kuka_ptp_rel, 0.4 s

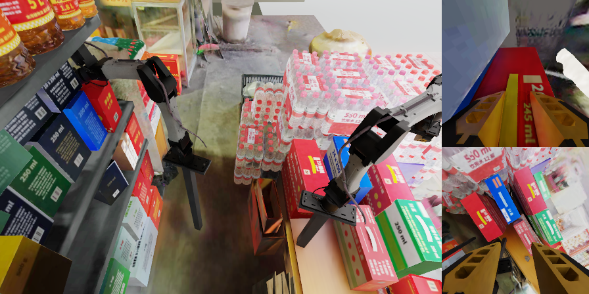R joints -42 81 91 -82 -9 -30, 229 -479 662, 33 -9 -94, -18 -98 3, 45. L joints 89 96 85 -12 -23 -9, -54 820 714, -38 86 -35, 92 40 -1, 36. Camera -547 -77 1250, 61 24 -75, 37 -93 0

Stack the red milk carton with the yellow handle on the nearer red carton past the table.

R: PTP_REL {A1 -0.12, A2 0.40, A3 0.42, A4 -0.32, A5 -0.21, A6 -0.12}
R: GRIP(44.9)
L: PTP_REL {A1 0.02, A2 0.00, A3 0.06, A4 -0.08, A5 0.06, A6 -0.10}
L: GRIP(36.2)
